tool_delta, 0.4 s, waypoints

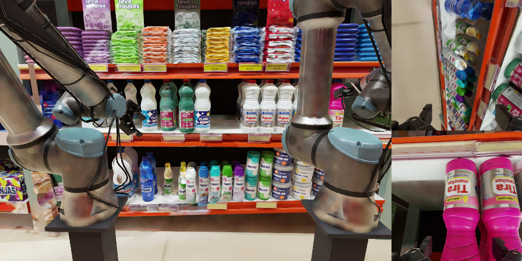R 669 101 1049, 10 36 93, -99 0 11, 83. L -215 209 931, 58 68 45, 1 -55 83, 87. Camera 279, 0 23 97, 100 0 0

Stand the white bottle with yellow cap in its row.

R500500500500500500501 L506481495501497497501
